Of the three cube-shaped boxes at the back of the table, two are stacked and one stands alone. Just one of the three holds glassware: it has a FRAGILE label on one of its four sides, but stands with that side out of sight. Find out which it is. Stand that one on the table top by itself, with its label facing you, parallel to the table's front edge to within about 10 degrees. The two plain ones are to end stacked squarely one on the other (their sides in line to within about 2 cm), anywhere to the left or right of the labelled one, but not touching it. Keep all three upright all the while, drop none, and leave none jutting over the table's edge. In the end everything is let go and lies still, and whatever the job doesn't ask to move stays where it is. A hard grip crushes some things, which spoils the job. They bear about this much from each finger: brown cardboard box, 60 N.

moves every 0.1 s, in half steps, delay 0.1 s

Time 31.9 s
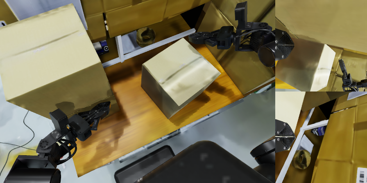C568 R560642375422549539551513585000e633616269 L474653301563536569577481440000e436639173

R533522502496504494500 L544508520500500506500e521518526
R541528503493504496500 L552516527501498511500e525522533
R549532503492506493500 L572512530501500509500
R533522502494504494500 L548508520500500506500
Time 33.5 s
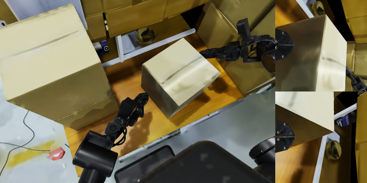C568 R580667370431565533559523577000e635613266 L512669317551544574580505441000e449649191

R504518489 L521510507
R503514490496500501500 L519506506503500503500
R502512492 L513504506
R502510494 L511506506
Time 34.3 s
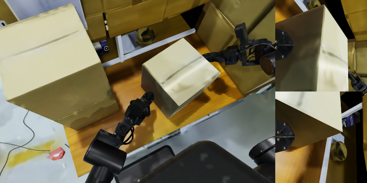C568 R580671367431566531559526576000e635614266 L518672319550543575580510441000e452650193

R501504498 L503502503
hold
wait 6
R482500484494494506500 L517500514506502502500
R464500467486486510500 L536500526510502503500
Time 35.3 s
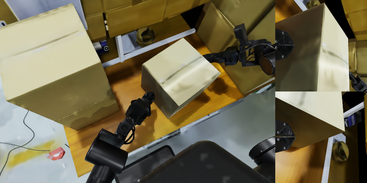C568 R580672366431566529558528576000e635614266 L519672320549543575580511441000e453650194

R469502473487488508500 L536498520508502501500
R478500484492492506500 L528494511506502500500
R478500484494492506500 L519492500505502497500
R473500481494492506500 L522488490504504495500
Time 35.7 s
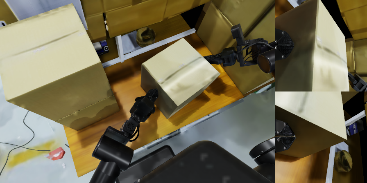C568 R576672362426565519552536578000e634613269 L522673324548540578580516442000e454650195

R458500480489490509500 L518490470504504493500e487496477
R445500480486486512500 L517490453507504492500e482496458
R430500484479482514500 L521490435512504489500
R419500484472480514500 L525490424515502486500
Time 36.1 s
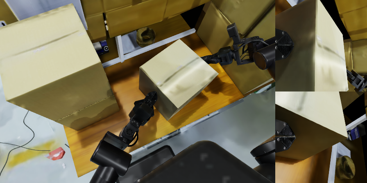C568 R570673361423563509546545577000e630612276 L521673317548535581581518444000e452649189

R411498488469478511500 L533492424516504484500
R406496491469478511500 L535492431516506482500
R399492493470478509500 L536496442516508482500
R400492491470480507500 L537500451516508484500
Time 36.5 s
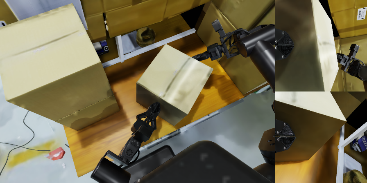C568 R557674362422561487536561571000e619612290 L526672304553519582581516444000e450647177

R420490489479486506500 L528496471512506489500
R429492485482488503500 L522494484509506490500
R437496482483488501500 L520492492511506491500
R438498482485488501500 L518492495509506490500
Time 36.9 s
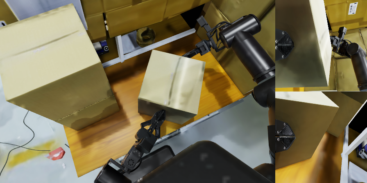C568 R548674362423560477533568566000e607611300 L531673298559510580579515441000e450646175

R449498481487490502500 L513490500509504492500
R459500483489492501500 L504490506508500496500
R466500483491494501500 L501490509505500497500
R470502482493496502500 L501490511506500496500
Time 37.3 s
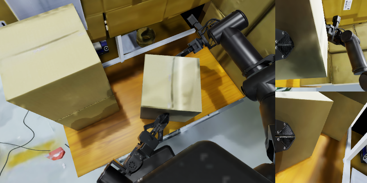C568 R540673362425559470531571563000e599610304 L535673295562505578577514438000e452647175

R473502481494496500500 L501490511506500496500e513504504
R475504481494494500500e487494508 L499490510
R474504483494494500500e487492508 L496488513503498497500
R478506482494496498500 L494488513
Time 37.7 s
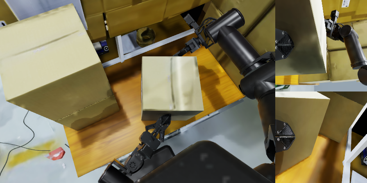C568 R538673361426559468531572563000e597609306 L537673294564502577576514436000e453648176

R480506483494496498500 L493488515505498497500
R483506482496496501500 L491488514
R487506483495496503500 L491488516
R490506484495496503500 L491488516
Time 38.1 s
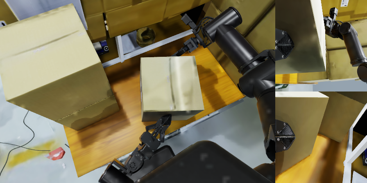C568 R536673361427560468531572562000e596608306 L537673294565501576575514436000e453648176

R490506484 L491488516
R490506484 L491488516
R490506484 L491488516
R490506484 L491488516
R490506484 L491488516
R491514489 L489488522
R489522494 L489488526
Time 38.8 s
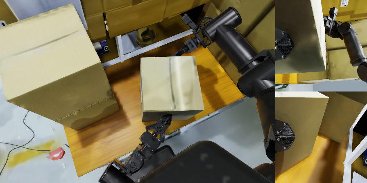C568 R536673362427560467531572562000e595608307 L537673294565501576575514436000e453648176

R492514512503506499500 L496490499503500499500
R492500525509512497500 L503494472503502499500
R518488535513518498500 L477496461502498501500
R541486541516522497500 L453506457497494503500
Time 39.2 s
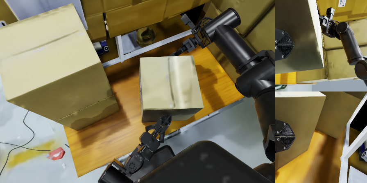C568 R536674367425562476537568563000e596609306 L536672291565499576575515436000e451647174

R545492531514518496500 L450506467499494504500
R545494517513514500500 L445504476499494504500
R555498513513516500500 L433504485499490504500
R567500513511518497500 L427504487499490504500e478476464
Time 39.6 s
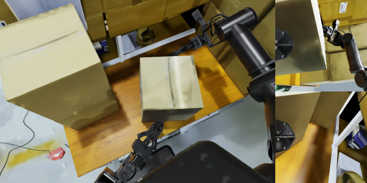C568 R546672373424565493546561564000e607610300 L524672287560501580579517441000e446642168

R569502501511518499500 L428504489499490504500e481478467
R571506494512516502500 L426504495499488504500
R569512489510514501500 L433502499499488504500
R564514477508512501500 L441500513498488506500
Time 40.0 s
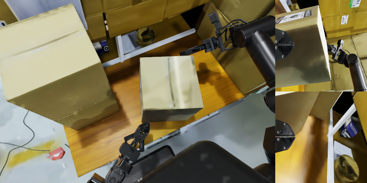C568 R559672373424564508553556563000e619612290 L509673286554504584583519447000e442639163

R564514466508510501500 L444500524499488504500
R552514470504506499500 L458500520499490502500
R543514457502504501500 L468500534501490504500
R539508445503504503500 L471500551501488504500
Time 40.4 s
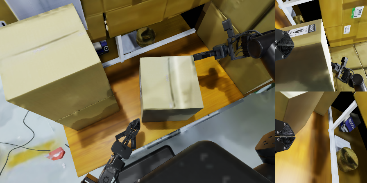C568 R568673368423563514556554563000e628612281 L501673290548505588585521452000e440638163

R536512453 L476494547503490503500
R526512445499500502500 L484494549503492503500
R517502436501498504500 L487498559501490503500e532526525
R518506430499500504500 L486492563504490501500e535526528
